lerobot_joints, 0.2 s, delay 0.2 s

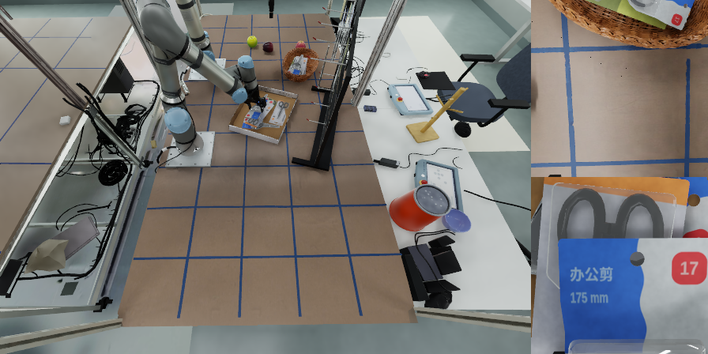R joints 113 -79 132 -150 -97 139, 371 -101 40, 11 -5 -99, -89 44 -13, 82. L joints -74 -84 -94 -92 90 16, 469 371 354, 0 0 -100, 0 -100 0, 87. Camera 433 -1113 997, -1 48 -87, 100 -1 -1
{"right_j1.pos": 112.8, "right_j2.pos": -79.0, "right_j3.pos": 132.1, "right_j4.pos": -149.6, "right_j5.pos": -96.6, "right_j6.pos": 139.0, "right_grip.pos": 93, "left_j1.pos": -73.7, "left_j2.pos": -83.9, "left_j3.pos": -94.4, "left_j4.pos": -91.7, "left_j5.pos": 90.0, "left_j6.pos": 15.9, "left_grip.pos": 100}

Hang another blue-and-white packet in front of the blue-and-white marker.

{"right_j1.pos": 112.9, "right_j2.pos": -86.6, "right_j3.pos": 128.8, "right_j4.pos": -138.9, "right_j5.pos": -96.5, "right_j6.pos": 139.0, "right_grip.pos": 47, "left_j1.pos": -73.7, "left_j2.pos": -83.9, "left_j3.pos": -94.4, "left_j4.pos": -91.7, "left_j5.pos": 90.0, "left_j6.pos": 15.9, "left_grip.pos": 100}
